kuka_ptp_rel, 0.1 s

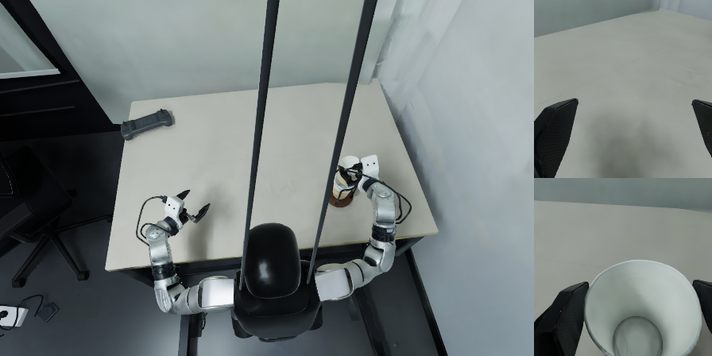R joints -30 -56 -27 -4 42 63 27, 370 -280 208, 91 25 -33, 26 -97 -2, 72. L joints -10 49 26 -5 -36 30 -54, 317 221 160, 76 -62 -20, -63 -77 1, 82. Camera -131 16 1049, 49 -2 -87, -8 -100 -2

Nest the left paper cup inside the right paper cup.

R: PTP_REL {A1 2.04, A2 1.59, A3 0.42, A4 0.14, A5 -1.10, A6 -2.64, A7 0.24}
R: GRIP(69.4)
L: GRIP(82.0)
